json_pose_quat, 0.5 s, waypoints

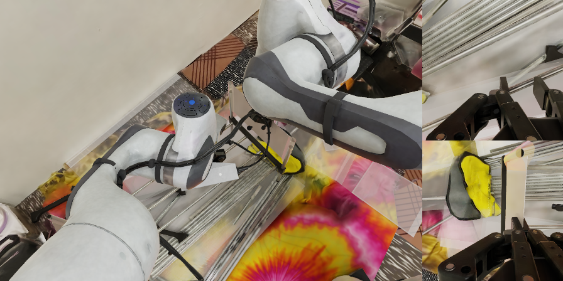R 486 -274 295, -12 -5 -99, -20 98 -3, 2. L 498 -88 139, -2 -3 -100, 24 97 -3, 35. Camera 242 11 890, 40 -20 -90, -44 -90 0
{"right": {"position": [0.486, -0.274, 0.295], "rotation": [0.063, 0.099, -0.993, 0.020], "gripper": 0.002}, "left": {"position": [0.498, -0.088, 0.139], "rotation": [0.009, -0.123, -0.992, 0.016], "gripper": 0.035}}

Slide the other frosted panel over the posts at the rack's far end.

{"right": {"position": [0.492, -0.270, 0.397], "rotation": [0.057, 0.099, -0.993, 0.028], "gripper": 0.000}, "left": {"position": [0.500, -0.092, 0.127], "rotation": [0.005, -0.120, -0.993, 0.013]}}
